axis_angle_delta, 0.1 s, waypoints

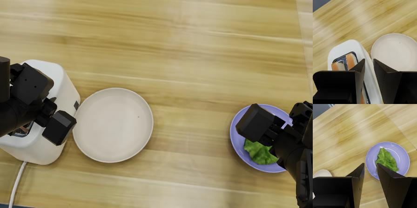R 321 -273 201, 69 0 -72, -32 -90 -31, 23. L 333 209 210, 66 -9 -74, -42 -87 -27, 16. Camera 88 -53 728, 44 5 -89, 11 -99 0

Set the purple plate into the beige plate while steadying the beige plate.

right position: -5.3 -5.4 -10.6; rotation: 0.69 0.18 -0.70 44.8; gripper: 2.3
left position: -5.0 -4.8 -8.1; rotation: 0.52 0.09 -0.85 49.7; gripper: 2.0
